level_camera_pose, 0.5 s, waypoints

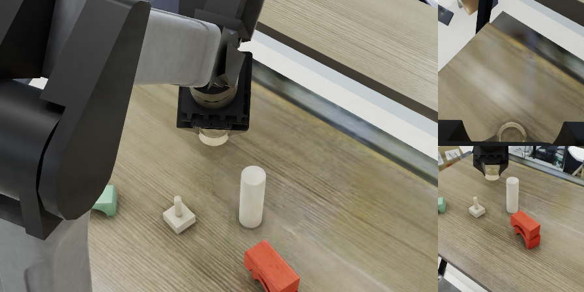R -8 581 520, 1 81 58, 100 3 -5, 36. Camera 621, 0 76 65, 100 0 0
R498645380501581558600503495036

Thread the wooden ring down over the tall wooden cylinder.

R508617360493575565599497515030
